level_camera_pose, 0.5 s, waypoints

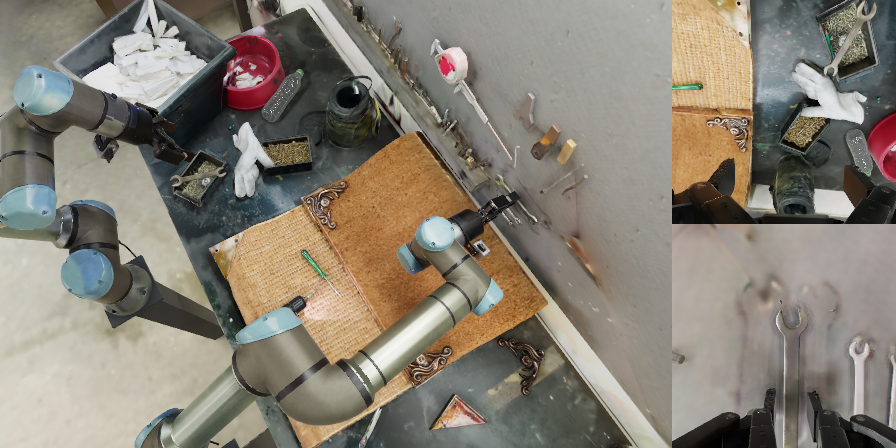R 442 930 418, 87 -1 50, 2 100 -2, 28. L -346 788 496, 41 88 25, -55 3 83, 88. Camera 1210, 0 93 35, 100 0 0
R611732354587499550502600498028 L413697374541588525445503583088

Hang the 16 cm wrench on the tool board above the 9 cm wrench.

R611733355587500550501600498000
